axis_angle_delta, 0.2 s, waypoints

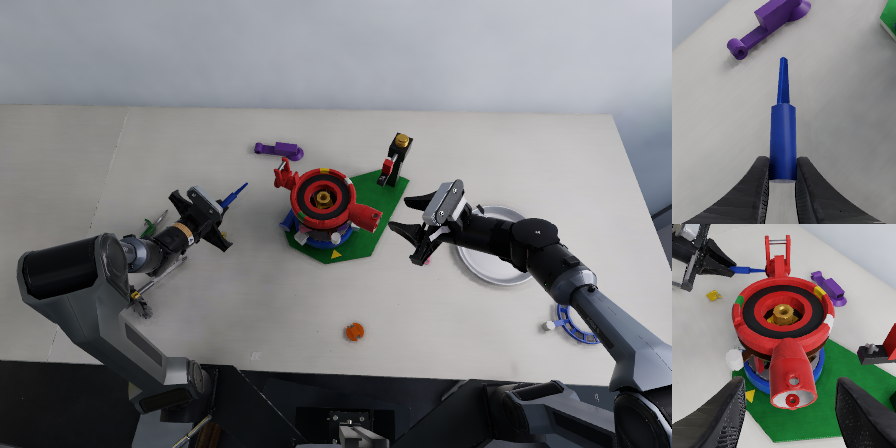R 304 -81 232, 43 76 -49, 87 -50 0, 51. L 382 310 70, 76 -28 -58, -57 -72 -40, 14. Camera -17 24 871, 42 2 -91, 5 -100 0

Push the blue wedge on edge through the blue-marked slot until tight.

right gripper: 5.1
left position: -0.2 -5.7 0.7; rotation: 0.51 -0.49 -0.70 28.3; gripper: 0.0
